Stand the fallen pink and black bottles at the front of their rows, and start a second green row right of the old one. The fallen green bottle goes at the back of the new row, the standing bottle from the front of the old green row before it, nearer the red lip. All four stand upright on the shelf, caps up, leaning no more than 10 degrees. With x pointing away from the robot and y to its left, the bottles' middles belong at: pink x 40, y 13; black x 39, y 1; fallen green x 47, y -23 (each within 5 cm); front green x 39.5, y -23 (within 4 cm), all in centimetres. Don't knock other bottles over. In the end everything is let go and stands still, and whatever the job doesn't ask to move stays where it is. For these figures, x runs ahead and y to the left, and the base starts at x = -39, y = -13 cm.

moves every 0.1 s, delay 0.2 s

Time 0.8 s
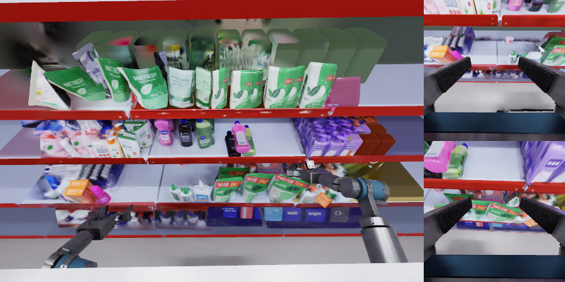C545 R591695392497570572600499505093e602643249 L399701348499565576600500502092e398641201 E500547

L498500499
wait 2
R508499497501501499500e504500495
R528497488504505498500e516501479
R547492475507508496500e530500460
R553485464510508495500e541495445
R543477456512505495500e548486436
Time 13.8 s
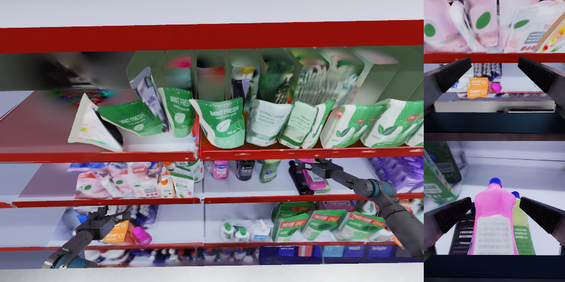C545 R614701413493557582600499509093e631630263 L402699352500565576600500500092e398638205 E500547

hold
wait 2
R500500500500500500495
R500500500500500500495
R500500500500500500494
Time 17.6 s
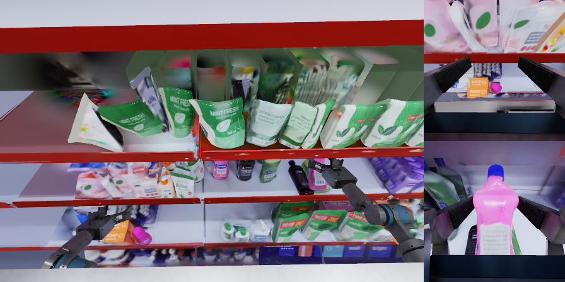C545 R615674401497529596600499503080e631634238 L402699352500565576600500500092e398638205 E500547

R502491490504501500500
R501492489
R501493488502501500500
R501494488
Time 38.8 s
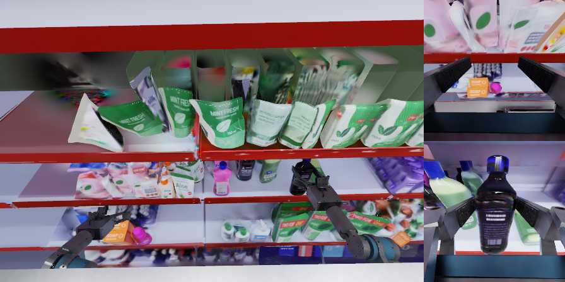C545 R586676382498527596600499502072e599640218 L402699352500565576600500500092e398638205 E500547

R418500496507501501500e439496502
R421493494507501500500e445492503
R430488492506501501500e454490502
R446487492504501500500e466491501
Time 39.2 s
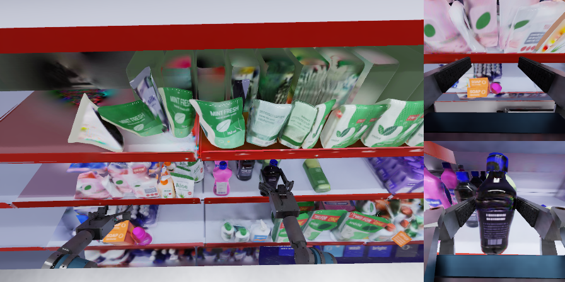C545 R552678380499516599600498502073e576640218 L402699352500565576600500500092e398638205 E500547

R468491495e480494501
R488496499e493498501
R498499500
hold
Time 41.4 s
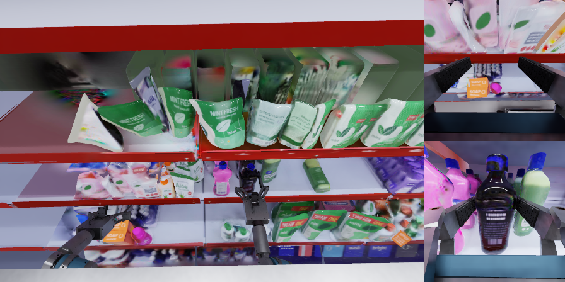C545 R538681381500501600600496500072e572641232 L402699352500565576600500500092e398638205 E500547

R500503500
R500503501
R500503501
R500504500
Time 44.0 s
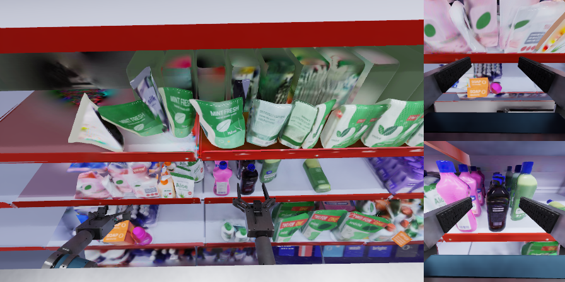C545 R536675363501520598600499500092e566634207 L402699352500565576600500500092e398638205 E500547

R502497495e498496493
hold
hold
hold
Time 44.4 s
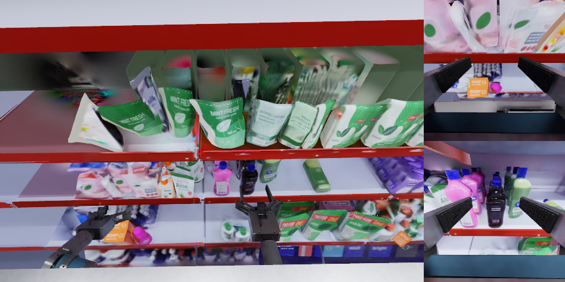C545 R538672358500524597600499501092e565631200 L402699352500565576600500500092e398638205 E500547

hold
R499500502500499501500e505503502
R498503506501496501500e516509506
R497508511501492501500e529515512
R500512516500488500500e542519519
R505516519499486501500e554520526
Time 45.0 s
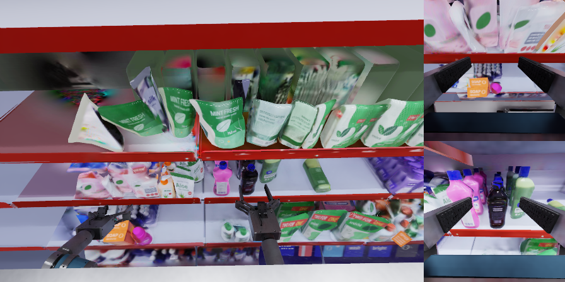C545 R537673361493523597600500507092e573634203 L402699352500565576600500500092e398638205 E500547

R514520520497485499500e564518532
R527522521495486497500e569512536
R541523522492488497500e573504539
R554523522490490496500e576495540
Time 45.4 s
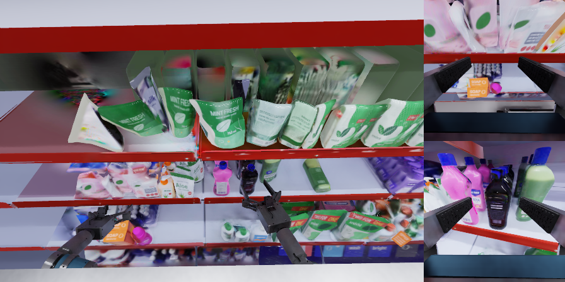C545 R542682369472528592596502528092e597640215 L402699352500565576600500500092e398638205 E500547

R570521521490493491500e574486538
R577514518489497494500e568478533
R582507516489499493500e560474527
R579502512489502494500e551472521
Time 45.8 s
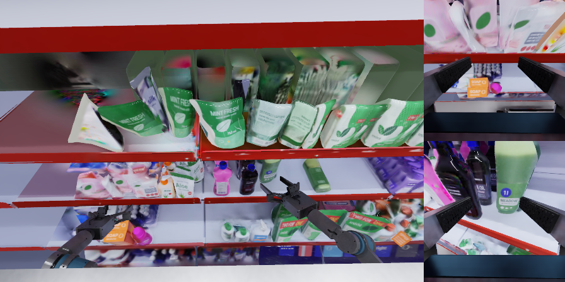C545 R569691377465545582592501538092e627636230 L402699352500565576600500500092e398638205 E500547

R570497508492503495500e541474515
R555496504494503496500e529479509
R532497502496502498500e516488505
R512498501e506495502
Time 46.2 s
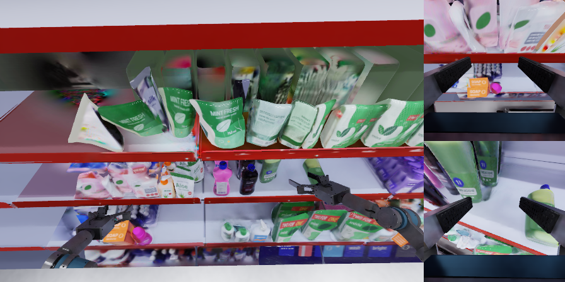C545 R598691381472558576594500534092e644626238 L402699352500565576600500500092e398638205 E500547

hold
hold
hold
hold
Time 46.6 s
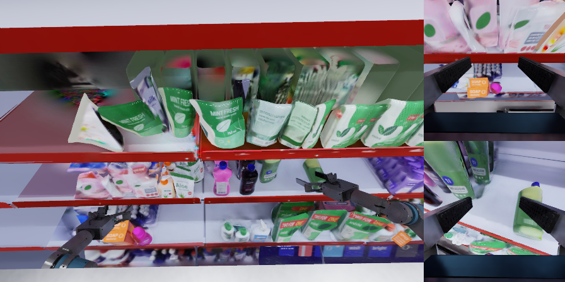C545 R601691381473559576594500534092e647624240 L402699352500565576600500500092e398638205 E500547

R506505508498502499500e497502508
R521516526495508499500e491504528
R536524543491513499500e486504547
R544521550489516497500e482500559
R542512545491516497500e483495555
R528503530495511497500e489494537
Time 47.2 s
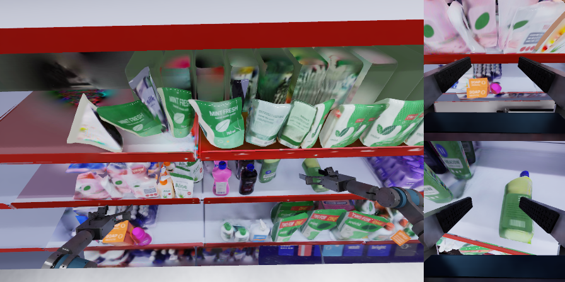C545 R613699393485568572598501519092e643625252 L402699352500565576600500500092e398638205 E500547

R510499512498504499500e496497515
R500499503
hold
hold
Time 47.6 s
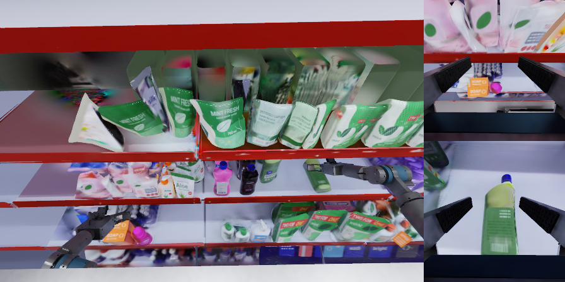C545 R623701404496573568600500506092e639624266 L402699352500565576600500500092e398638205 E500547

hold
R501504502e498501501
R502514507500501500500e492503507
R502523511500502501500e486504512
R503527512501502501500e483504514
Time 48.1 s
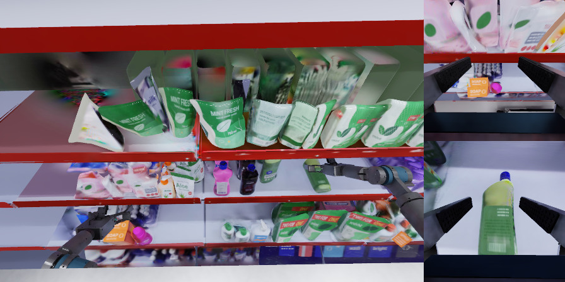C545 R625704405497573568600499505092e637624267 L402699352500565576600500500092e398638205 E500547

R504525510501502500500e484503513
R502516506e489501510
R499505503e495500505
hold
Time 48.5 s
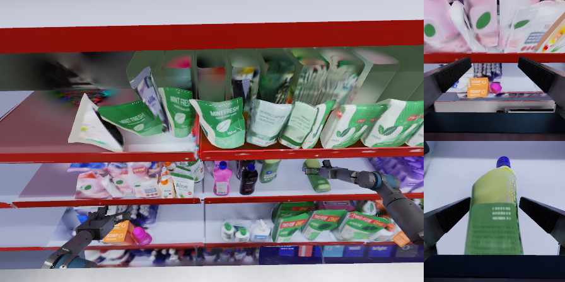C545 R626714409498573569600500503092e632625271 L402699352500565576600500500092e398638205 E500547

hold
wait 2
R500500501500501500495
R501500500500501500495
R500500500500500500495
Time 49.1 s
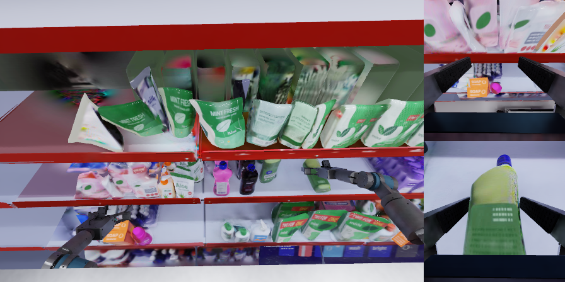C545 R626714409498573569600500503092e631625272 L402699352500565576600500500092e398638205 E500547

R500500500500500500494
R500500500500500500495
R500500500499500500494
R500500500500500500494
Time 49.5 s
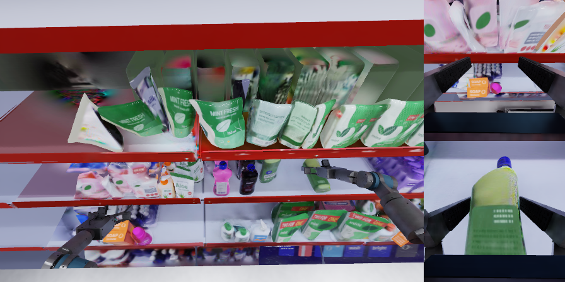C545 R625713410498572569600500502085e631625272 L402699352500565576600500500092e398638205 E500547

R500500500500500500494
R500500500500500500494
R500500500500500500495
R500500500500500500495
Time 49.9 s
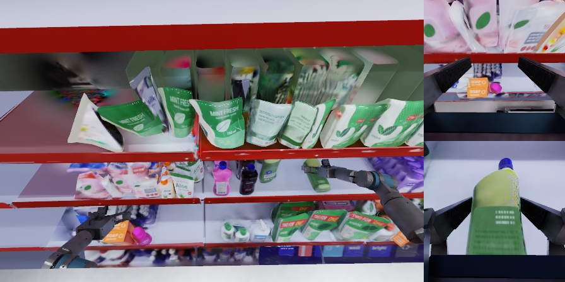C545 R625713410498572569600500502081e631625273 L402699352500565576600500500092e398638205 E500547

R500494500501500500507
R500488500503500500500
R500487500504500500500
R500485501504500500500
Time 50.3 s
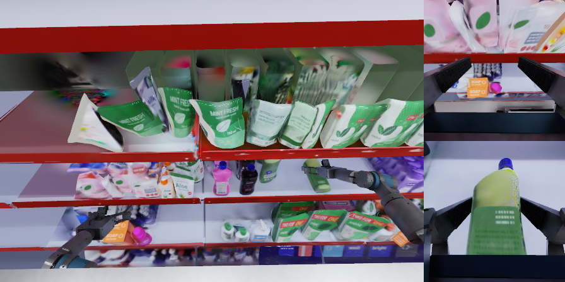C545 R625713408498572570600500503081e632625271 L402699352500565576600500500092e398638205 E500547

R501485501504500500500
R501485501505500500500
R501487501504500500500
R501487500504500500500
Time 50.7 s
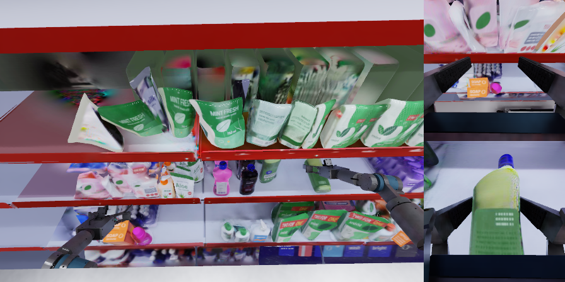C545 R625706409498567574600500503081e635626267 L402699352500565576600500500092e398638205 E500547

R500485499504500500500
R500485498504501500500
R500485498504500500500
R500486499504500499500
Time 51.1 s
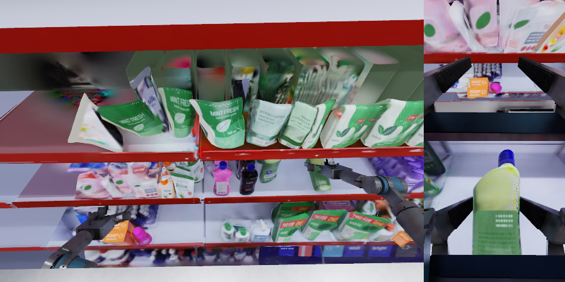C545 R625701408498563577600500502081e637626262 L402699352500565576600500500092e398638205 E500547

R501485499504500500500
R500486499504500500500
R502486498504501500500
R501486497504500500500
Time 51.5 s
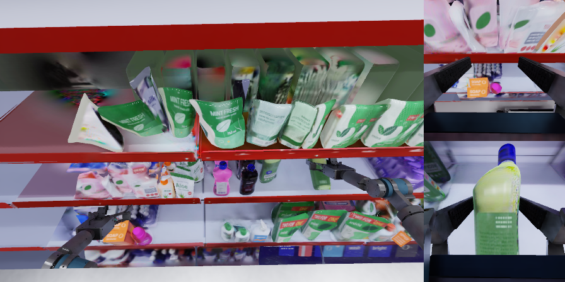C545 R625695407499559581600500502081e639627258 L402699352500565576600500500092e398638205 E500547

R501486496504500500500
R500486496504500500500
R500486496505500500500
R500485496505500500500
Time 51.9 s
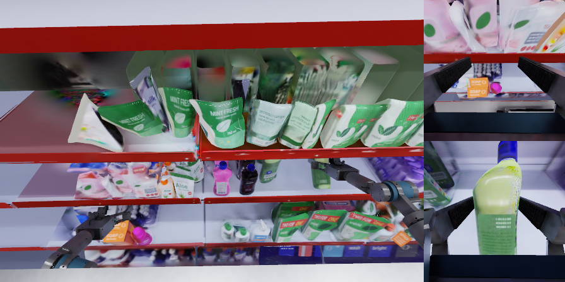C545 R625690406499555584600500502081e640627254 L402699352500565576600500500092e398638205 E500547

R501487497504500500500
R501487496504500500500
R501486494504500500500
R500486494504500500500
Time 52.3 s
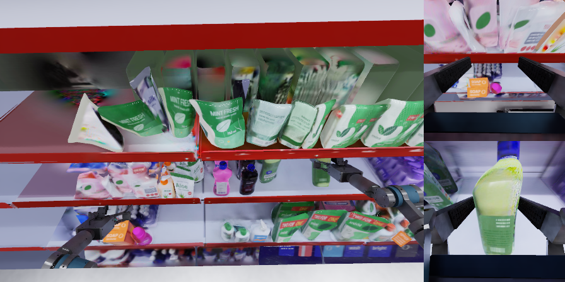C545 R625684403499549587600500502081e641627249 L402699352500565576600500500092e398638205 E500547

R500487494504500500500
R501486494504500500500
R501486494504500500500
R500488495504500500500
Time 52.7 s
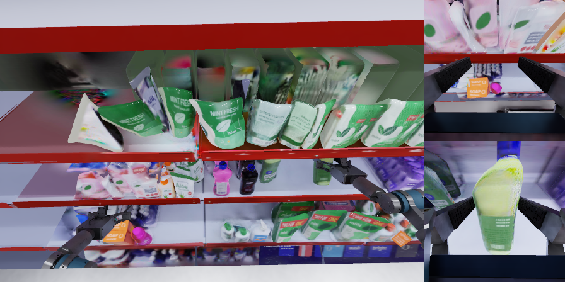C545 R625679400499544590600500502081e642627244 L402699352500565576600500500092e398638205 E500547

R500493498
R500497500
R500497501
R500498501
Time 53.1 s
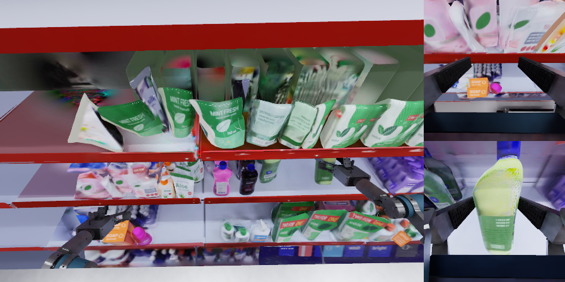C545 R625676399499542591600500502081e642627241 L402699352500565576600500500092e398638205 E500547

hold
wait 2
R500499502502501500500e495503499
R499496506505502500500e488508499
R496495510508502500500e481512500
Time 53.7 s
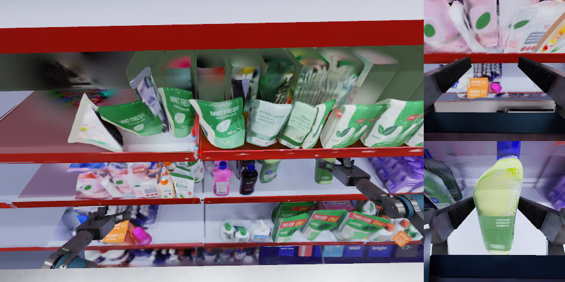C545 R626676400499541591600500501081e641628241 L402699352500565576600500500092e398638205 E500547

R492495512512503500500e473516500
R485496510513503500500e466518499
R476498505513500499500e461518498
R468502499513499500500e459517497
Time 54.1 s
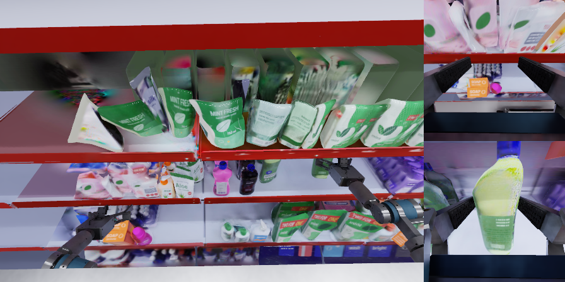C545 R623673404503524597600500497081e630634240 L402699352500565576600500500092e398638205 E500547

R461506494512499502500e456515495
R456508490510497501500e460512495
R457508488507496502500e466508495
R463507489505496501500e474505496
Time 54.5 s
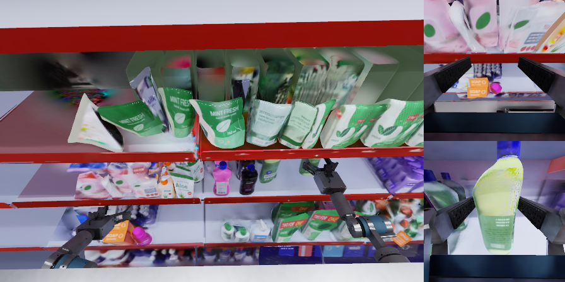C545 R607674402501506600600502499081e614640239 L402699352500565576600500500092e398638205 E500547

R477504493503497500500e485503498
R491501497e494501499
hold
hold
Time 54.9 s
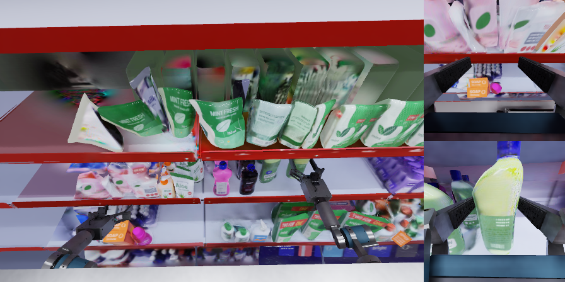C545 R597676399496502600600502504081e606642238 L402699352500565576600500500092e398638205 E500547

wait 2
R500502500
R500504500
R500504500
R499503500
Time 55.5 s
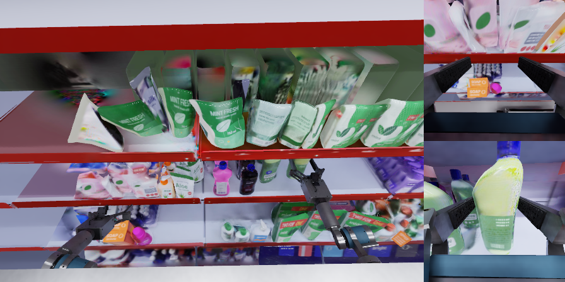C545 R597677399496502600600502504081e606642238 L402699352500565576600500500092e398638205 E500547

R500503500
R500503500
R500503500
R500503500
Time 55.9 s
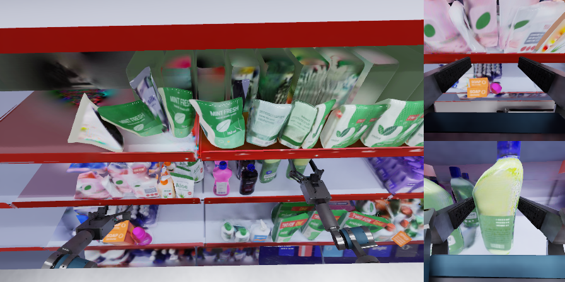C545 R597678399496502600600502504081e605642238 L402699352500565576600500500092e398638205 E500547

R500503500
R500503500
R500503500
R500504500
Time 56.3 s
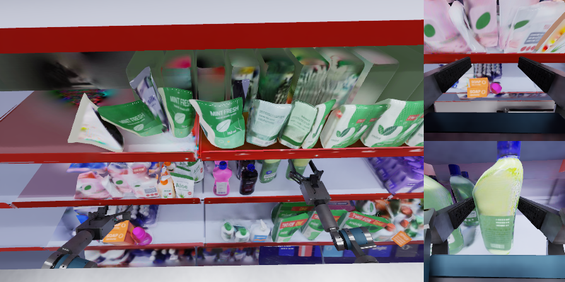C545 R597680399496501600600502504081e605642239 L402699352500565576600500500092e398638205 E500547

R500503500
R500502500500500500514
R500501500500500500513
R500501500499500500509
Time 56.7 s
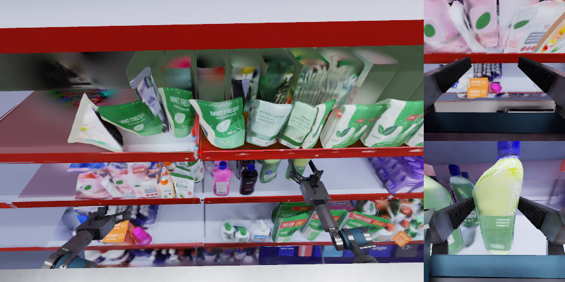C545 R597680399496500600600502504084e605642240 L402699352500565576600500500092e398638205 E500547

hold
hold
hold
hold
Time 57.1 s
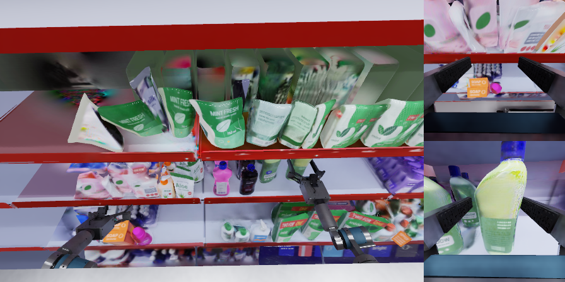C545 R597679400496501600600502504092e605642240 L402699352500565576600500500092e398638205 E500547

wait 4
R501501496499501500500e500500494
R503502485496501499500e504500481
R504502474493500498500e511498467
R502502466492500498500e514496460
R499502467492500498500e513494464
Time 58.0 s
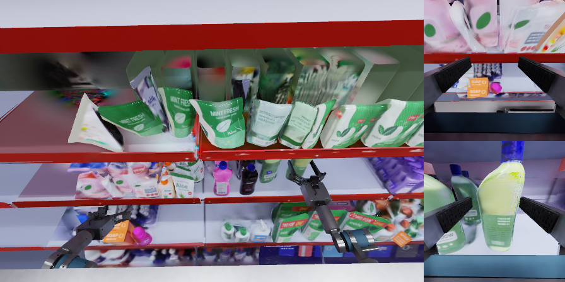C545 R597680394497506600600501503092e606642233 L402699352500565576600500500092e398638205 E500547

R498500477494499499500e509495476
R499500491e504498490
hold
hold
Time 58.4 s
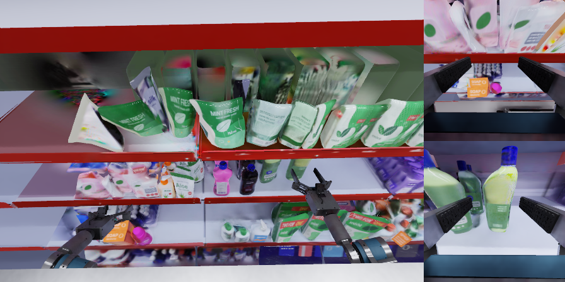C545 R597680384496515599600500504092e610640222 L402699352500565576600500500092e398638205 E500547

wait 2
R480505502499497500500e499501504
R437515504497489501500e502503515
R411522502496483500500e505503523
R432517499497486498500e505502519
